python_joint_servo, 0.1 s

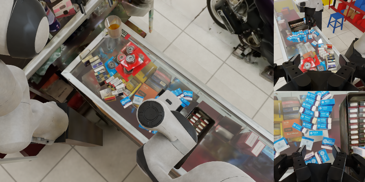R joints -18 9 17 -141 -32 151 42, 298 22 100, 22 -6 -97, -10 -99 4, 58. L joints 10 16 67 -111 -36 69 112, 417 411 313, -40 -67 -63, -86 51 0, 85. Camera 131 8 968, 21 17 -96, 63 -78 0
right.servo_j([-0.310, 0.163, 0.290, -2.455, -0.554, 2.628, 0.739])
right.gripper.move(0.058)
left.servo_j([0.173, 0.277, 1.168, -1.943, -0.634, 1.209, 1.951])
left.gripper.move(0.085)

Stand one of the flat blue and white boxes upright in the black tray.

right.servo_j([-0.150, 0.269, 0.195, -2.382, -0.963, 2.599, 1.225])
